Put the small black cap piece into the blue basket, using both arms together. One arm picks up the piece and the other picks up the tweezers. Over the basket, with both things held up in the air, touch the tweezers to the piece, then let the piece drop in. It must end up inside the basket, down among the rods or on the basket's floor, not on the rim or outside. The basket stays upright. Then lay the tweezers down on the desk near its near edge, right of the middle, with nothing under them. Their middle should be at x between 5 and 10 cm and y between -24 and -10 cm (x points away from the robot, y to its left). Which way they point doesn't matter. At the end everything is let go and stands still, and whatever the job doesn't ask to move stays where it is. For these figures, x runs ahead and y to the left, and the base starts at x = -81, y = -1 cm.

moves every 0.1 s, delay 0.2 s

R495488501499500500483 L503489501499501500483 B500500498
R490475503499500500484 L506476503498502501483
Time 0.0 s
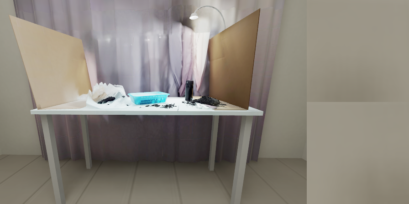C512 R598697367501570571600501497081e598644241 L403692372500566575600500499081e396644243 E500512

R484459505499500500494 L510461504496503501493
R480451505497499500500 L514452504495503501500
R478446506498499500500 L515448505496504501500
R479446505498500500500 L514449504495504502500
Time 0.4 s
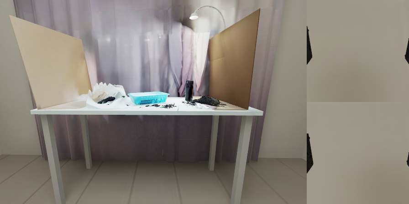C512 R593683368501573569600501498071e594644246 L407678373502570572600502496070e395643249 E500512

R479447504497500500500 L514448504495504502500
R479446505498500500500 L515447504496504501500
R478445504498499500500 L515447504495504501500
R478446503497499500500 L515447504495504501500
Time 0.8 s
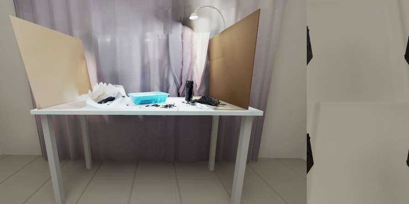C512 R583659370501576565600500497071e587640262 L413654373504576565599503490070e395638269 E500512

R479446503 L515446503496504501500
R479445503498500501500 L515446502496504502500
R479445502497500500500 L515446502495504502500
R478445502498499500500 L515446502495504501500
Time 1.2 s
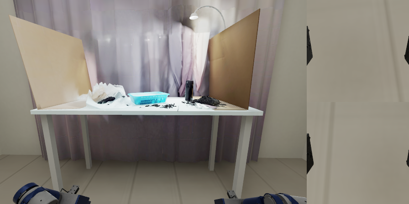C512 R576639371501578562600501498071e581633278 L419635373506580559599505485070e399629287 E500512

R478446501498499500500 L515446502496504501500
R479446501498500500500 L515446501496504501500
R479446501498500500500 L516446500495504501500
R479446500497500500500 L516446499495504501500
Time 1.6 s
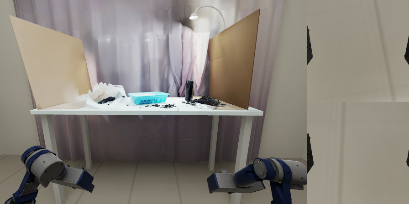C512 R567617371501581559600500498071e574618296 L425614373507585552598505478070e406612305 E500512

R479446499 L515446499496504502500
R479446499498499500500 L514447499496504502500
R481451498 L514451498496504501500
R483456498498500500500 L512456498496504500500
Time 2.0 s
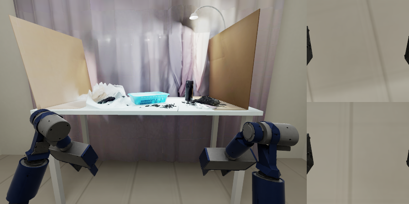C512 R559595371501584555600501498071e567598308 L431593372507589545596506473070e413591316 E500512

R485463498 L511462498497503501500
R487465498499499500500 L510465498497502501500
R488469498498499500500 L509468498497503501500
R489471499 L508471498498503500500
